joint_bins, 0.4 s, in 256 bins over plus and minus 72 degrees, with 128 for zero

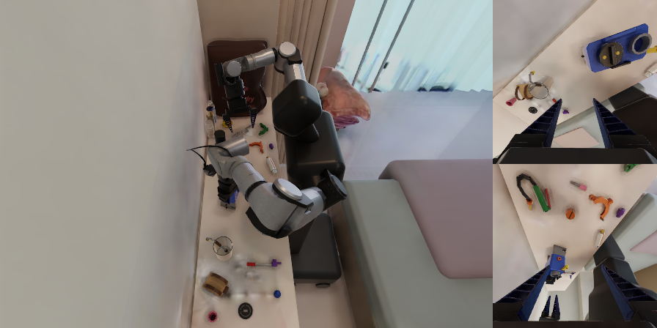R joints 60 -115 -74 -106 -141 84 4, 263 -261 209, -15 42 -89, -96 -29 3, 103. L joints 36 149 70 -114 131 76 60, 290 133 223, 1 -4 -100, -54 -84 2, 65. Camera 231 654 1118, 1 -61 -79, -100 -1 0

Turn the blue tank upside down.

139 137 139 123 108 111 169 255 130 167 138 155 135 129 131 111
